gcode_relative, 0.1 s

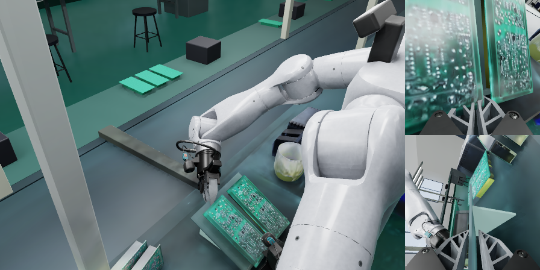R 302 118 94, -63 71 -32, 41 -4 -91, 11. L 139 82 14, 61 -53 -60, -30 -85 44, 0. Camera -56 607 748, 51 -64 -58, -78 -62 0

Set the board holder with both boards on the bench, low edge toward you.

T1 G91 G1 X0.1 Y0.7 Z-2.4 A-0.2 B-0.1 C0.0 S0.0
T2 G91 G1 X0.0 Y-0.1 Z-2.1 A-0.1 B0.0 C0.2 S0.0
